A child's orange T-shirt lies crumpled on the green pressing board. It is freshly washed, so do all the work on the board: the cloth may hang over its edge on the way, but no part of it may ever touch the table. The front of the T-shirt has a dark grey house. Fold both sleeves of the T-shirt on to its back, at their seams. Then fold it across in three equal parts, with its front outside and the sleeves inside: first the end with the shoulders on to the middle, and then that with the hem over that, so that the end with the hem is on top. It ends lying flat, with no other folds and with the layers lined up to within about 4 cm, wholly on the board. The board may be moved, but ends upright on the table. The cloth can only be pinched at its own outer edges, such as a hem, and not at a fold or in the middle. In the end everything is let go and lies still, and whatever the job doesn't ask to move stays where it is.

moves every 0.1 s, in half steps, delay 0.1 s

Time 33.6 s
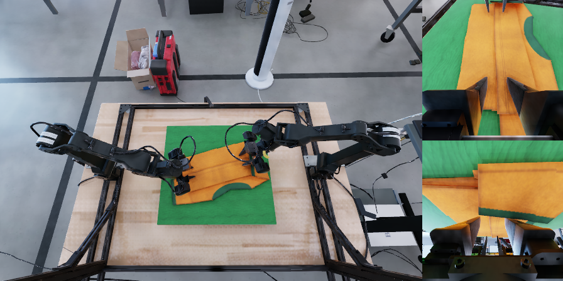C564 R530709325437576482525498403040 L480709313563576516524501403035

hold
hold
hold
hold
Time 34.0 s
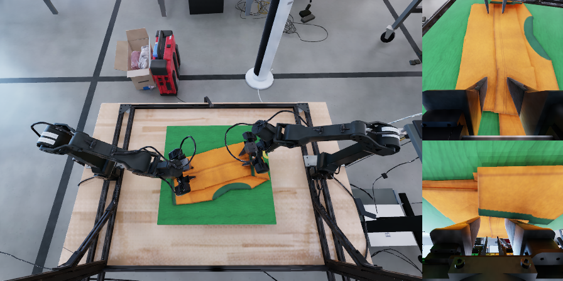C564 R530709325437576482525498403040 L480710313563576516524501403035

R500500500500500500460 L499502502500500500464
R500500500500500500460 L497502501500500500464
R500500500500500500473 L497502501500500500476
R500500500500500500489 L498500499499500502488
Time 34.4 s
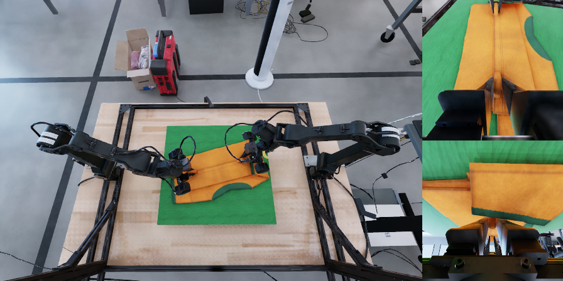C564 R529709325437575482525498403012 L480710313563576517524501403012

R500500500500500500490 L500500500500500500488
R500500500500500500490 L500500500500500500488
hold
hold
